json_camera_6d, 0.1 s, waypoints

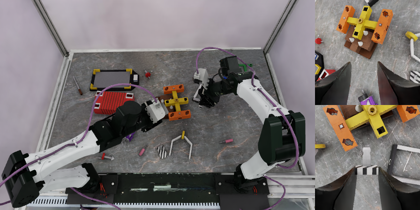R 190 -24 951, -65 18 74, 31 -82 47, 32. L -13 35 860, 67 -31 67, 49 86 -9, 38. Camera 956, -3 -50 -86
{"right": {"position": [0.190, -0.024, 0.951], "rotation": [-0.693, -0.538, -0.480, 0.311, -0.823, 0.474], "gripper": 0.032}, "left": {"position": [-0.013, 0.035, 0.860], "rotation": [0.549, -0.395, -0.736, 0.495, 0.864, -0.095], "gripper": 0.038}}

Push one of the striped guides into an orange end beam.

{"right": {"position": [0.196, -0.028, 0.910], "rotation": [-0.564, -0.686, -0.460, 0.569, -0.726, 0.386], "gripper": 0.018}, "left": {"position": [0.025, 0.020, 0.877], "rotation": [0.588, -0.380, -0.714, 0.387, 0.907, -0.165], "gripper": 0.038}}
